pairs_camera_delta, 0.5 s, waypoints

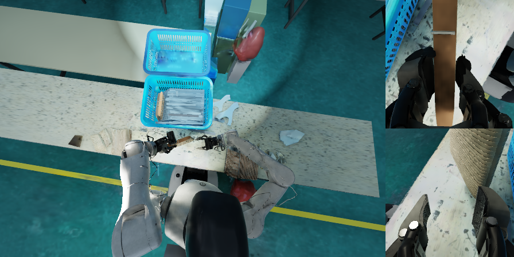R 25 108 838, -97 18 18, -15 -97 17, 54. L -119 96 765, 62 -6 79, 34 92 -20, 22. Camera 1013, 0 -18 -98

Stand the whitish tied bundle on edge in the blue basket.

R: position x=+8 y=+0 z=+2 rotation rx=-0.1 ry=+1.7 rz=+0.5 grip=-1 | L: position x=-21 y=-44 z=-53 rotation rx=+0.0 ry=-4.3 rz=-11.0 grip=-22
